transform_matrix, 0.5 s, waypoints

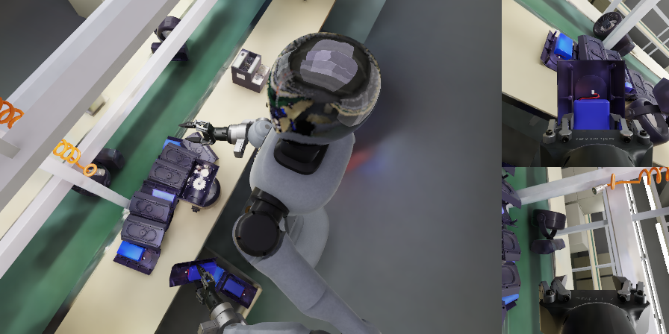R 408 -13 1051, 93 34 -15, 20 -13 97, 74. L 151 400 862, 80 -32 -51, 7 -79 60, 54. Camera -23 288 1911, 16 -32 -93, -89 -45 0
right matrix: -0.307 0.202 0.930 0.408 0.932 -0.135 0.337 -0.013 0.193 0.970 -0.147 1.051; gripper: 0.074
left matrix: 0.599 0.073 0.798 0.151 0.519 -0.794 -0.317 0.400 0.610 0.603 -0.513 0.862; gripper: 0.054

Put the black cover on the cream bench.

right matrix: -0.307 0.203 0.930 0.408 0.932 -0.136 0.337 -0.013 0.195 0.970 -0.147 1.051; gripper: 0.072
left matrix: 0.537 0.077 0.840 0.274 0.793 -0.384 -0.473 0.310 0.286 0.920 -0.267 0.999; gripper: 0.040
